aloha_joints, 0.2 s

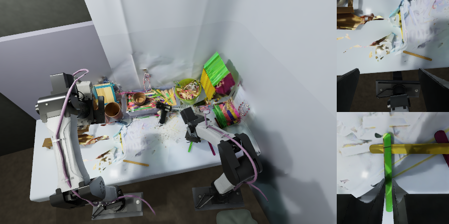R joints 20 92 51 -34 15 42, 280 -149 20, 33 -15 -93, -40 -91 0, 9. L joints 12 85 110 -88 5 9, 269 278 302, 46 1 -89, 4 -100 1, 87. Camera -97 0 920, 53 -3 -85, -8 -100 -1
[0.207, 1.486, 1.926, -1.541, 0.083, 0.150, 1.00, 0.355, 1.602, 0.882, -0.585, 0.258, 0.734, 0.10]

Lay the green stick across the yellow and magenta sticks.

[0.207, 1.486, 1.926, -1.541, 0.083, 0.150, 1.00, 0.350, 1.592, 0.883, -0.585, 0.266, 0.731, 0.00]
